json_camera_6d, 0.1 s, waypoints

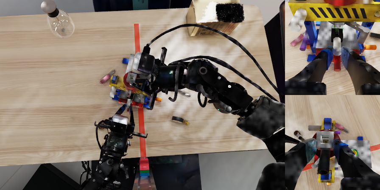R -25 -47 560, -75 -4 66, 25 -94 22, 24. L -49 38 658, 22 -83 51, 97 23 -4, 12. Camera 750, 1 -22 -98
{"right": {"position": [-0.025, -0.047, 0.560], "rotation": [-0.613, -0.329, -0.719, 0.247, -0.943, 0.221], "gripper": 0.024}, "left": {"position": [-0.049, 0.038, 0.658], "rotation": [0.086, -0.502, -0.860, 0.973, 0.230, -0.037], "gripper": 0.012}}

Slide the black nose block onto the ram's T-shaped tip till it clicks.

{"right": {"position": [-0.025, -0.047, 0.560], "rotation": [-0.618, -0.323, -0.717, 0.236, -0.946, 0.223], "gripper": 0.000}, "left": {"position": [-0.045, 0.030, 0.660], "rotation": [0.086, -0.501, -0.861, 0.972, 0.231, -0.037], "gripper": 0.000}}
